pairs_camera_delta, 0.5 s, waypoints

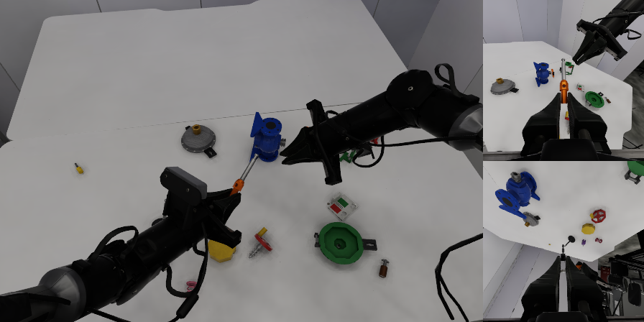R 87 -8 600, -69 35 64, 14 92 -36, 6. L -18 63 579, 63 -35 69, 77 39 -50, 9. Camera 688, 0 -60 -80

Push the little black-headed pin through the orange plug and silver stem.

R: position x=-55 y=+1 z=-63 rotation rx=+1.0 ry=-13.1 rz=+2.5 grip=-6 | L: position x=+0 y=+0 z=+0 rotation rx=+0.0 ry=+0.0 rz=+0.1 grip=-9
